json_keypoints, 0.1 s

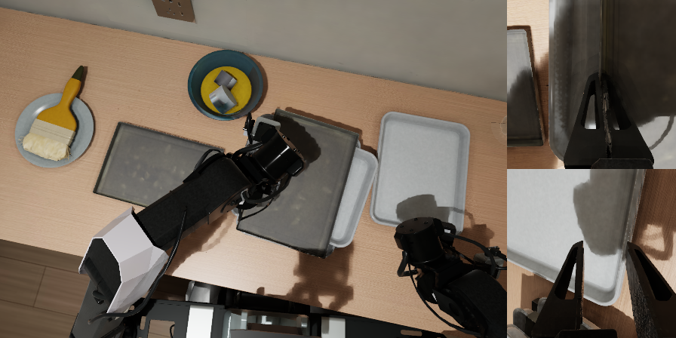R 251 -305 100, 49 -34 -81, -86 0 -52, 28. L 347 51 134, 39 -8 -92, -23 -97 -1, 2. Camera 184 44 865, 21 2 -98, 8 -100 0
{"right": {"points": [192.5, -264.3, 196.9, 271.5, -304.6, 112.6, 230.2, -304.7, 87.7]}, "left": {"points": [299.5, 60.4, 243.7, 344.3, 40.0, 133.7, 349.4, 61.4, 134.0]}}

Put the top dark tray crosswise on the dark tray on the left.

{"right": {"points": [187.0, -290.0, 215.5, 273.7, -309.1, 131.3, 233.6, -319.5, 106.3]}, "left": {"points": [299.3, 95.6, 273.1, 347.0, 72.3, 165.0, 351.4, 91.8, 164.6]}}
